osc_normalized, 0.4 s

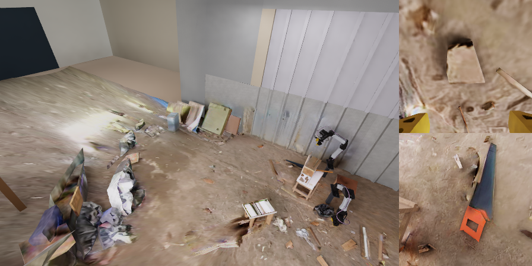R 275 -314 305, 46 -1 -89, -2 -100 0, 94. L -5 626 -186, 0 0 -100, -12 99 0, 52. Camera 1019 2453 2089, 32 -75 -58, -92 -39 0

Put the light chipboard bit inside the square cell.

[0.000, 0.000, 0.000, 0.000, 0.000, 0.000, -1.00, 0.000, -0.007, -0.215, 0.066, 0.001, 0.140, -0.15]
